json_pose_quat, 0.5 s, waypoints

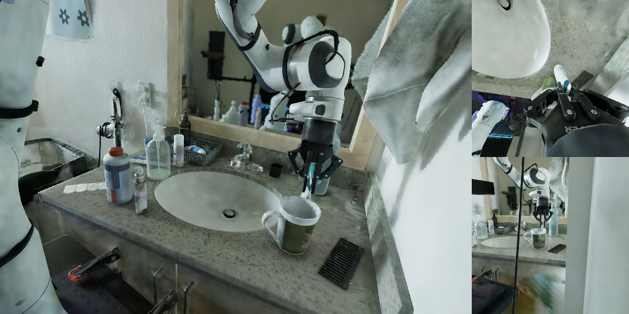R 511 -275 123, -24 -10 -97, 37 -93 0, 17. Camera -48 -370 409, 81 45 -39, 52 -85 10
{"arm": {"position": [0.511, -0.275, 0.123], "rotation": [0.024, 0.973, 0.189, -0.129], "gripper": 0.017}}

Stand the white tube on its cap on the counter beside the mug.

{"arm": {"position": [0.519, -0.277, 0.102], "rotation": [0.024, 0.973, 0.190, -0.130], "gripper": 0.000}}
